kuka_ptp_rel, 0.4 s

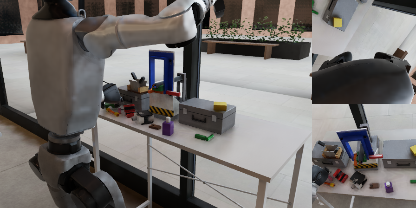R joints -39 -96 12 -7 -6 0 0, 354 -235 413, 65 16 -75, 59 53 62, 42, tips -26 60 130, -28 112 127, -56 47 56. L joints -56 32 -128 36 -11 54 51, 335 257 15, 36 59 -72, 85 -53 -1, 40, tips 12 54 126, 11 100 131, 44 34 51. Camera -389 -638 381, 72 62 -30, 65 -76 0

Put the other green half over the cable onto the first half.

R: PTP_REL {A1 2.69, A2 8.09, A3 -0.50, A4 5.90, A5 17.73, A6 -9.49, A7 7.18}
R: GRIP(57.8)
R: SET_thumb({thumb_x -0.8, thumb_y -4.4, thumb_z 0.3})
R: SET_index({index_x -1.1, index_y 3.9, index_z 0.3})
L: PTP_REL {A1 -12.80, A2 21.73, A3 2.36, A4 -30.78, A5 0.29, A6 -11.04, A7 5.79}
L: GRIP(0.0)
